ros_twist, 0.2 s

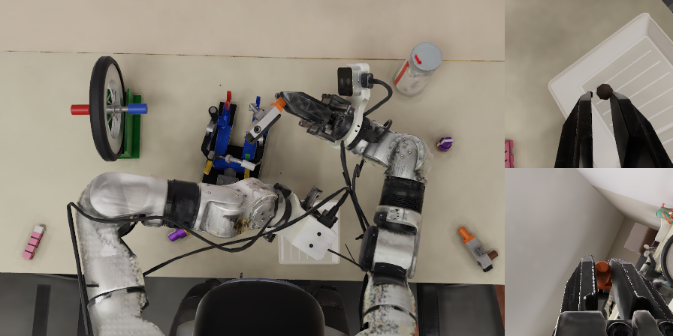R 347 -22 234, 20 85 49, 36 40 -84, 12. L 211 -85 57, 2 -58 -82, -78 50 -37, 10. Camera 72 8 938, 25 1 -97, 5 -100 0

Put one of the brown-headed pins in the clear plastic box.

right_twist: {linear: {x: 0.000, y: 0.000, z: 0.000}, angular: {x: 0.00, y: 0.00, z: 0.00}}
right_gripper: {position: 0.000}
left_twist: {linear: {x: -0.001, y: 0.006, z: -0.011}, angular: {x: 0.00, y: 0.00, z: 0.00}}
left_gripper: {position: 0.000}
